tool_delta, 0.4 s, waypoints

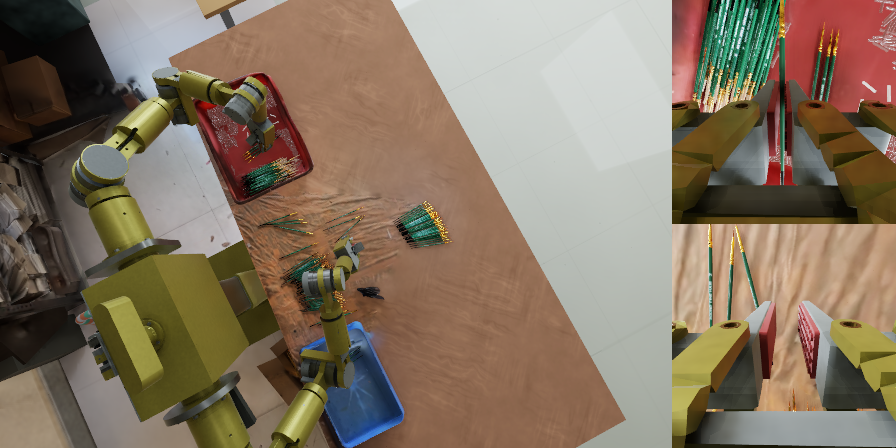R 56 1218 29, 13 95 29, 47 20 -86, 16. L -257 1170 363, -15 98 -14, -67 0 74, 4. Camera 1287, 0 100 8, 100 0 0

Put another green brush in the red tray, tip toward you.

R509480512496506485502 L504517505498500512496
